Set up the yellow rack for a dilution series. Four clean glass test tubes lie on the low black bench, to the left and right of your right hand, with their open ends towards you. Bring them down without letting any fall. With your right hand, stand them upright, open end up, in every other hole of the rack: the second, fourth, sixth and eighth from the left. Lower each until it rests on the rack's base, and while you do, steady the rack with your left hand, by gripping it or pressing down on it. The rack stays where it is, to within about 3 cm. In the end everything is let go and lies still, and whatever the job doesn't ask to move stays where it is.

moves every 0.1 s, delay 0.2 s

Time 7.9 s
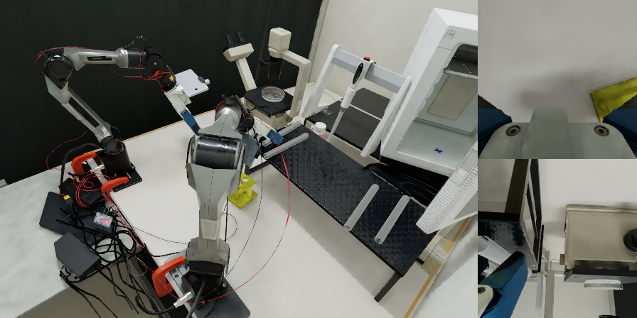C542 R540652447552571548432500573027 L469668481545588517546494411143

R499501500500500500483
R498501500500500501483
R499501500500500501483
R499498500
R499496500
R499492500
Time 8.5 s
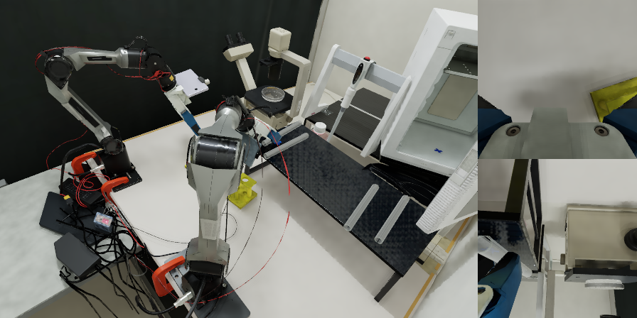C542 R540652447552571548432500573017 L469668481545588517546494411143

R499487499
R500488498
R501490499
R501490500
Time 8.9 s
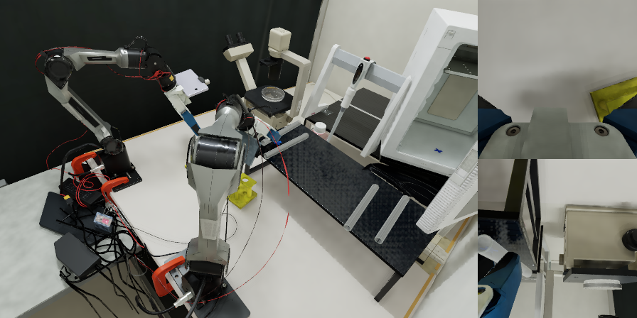C542 R539651447551572548432500573017 L469668481545588517546494411143

R501490500
R501491500
R501491500
R501492500
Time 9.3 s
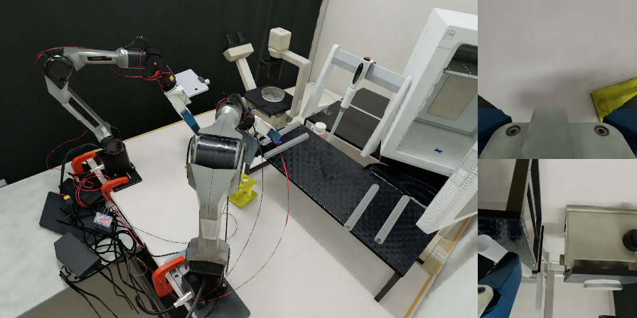C542 R539651447551572547432500573017 L469668481545588517546494411143

R501493500
R500496500
hold
hold
